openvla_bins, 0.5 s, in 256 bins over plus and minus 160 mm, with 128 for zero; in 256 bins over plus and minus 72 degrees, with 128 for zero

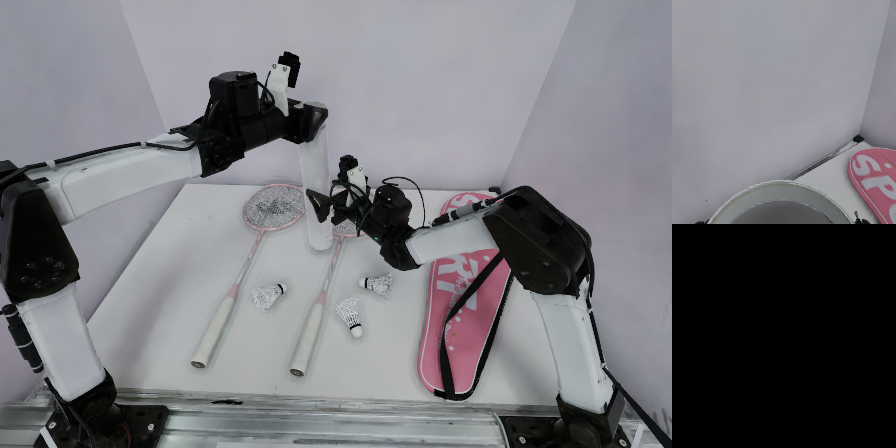R -22 -89 747, -67 -58 46, -73 44 -52, 93. L -53 -232 657, 60 -46 65, 80 40 -46, 65. Camera 658, 1 -75 -66

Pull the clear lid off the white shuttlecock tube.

118 120 136 128 128 128 255 128 128 128 127 128 128 150
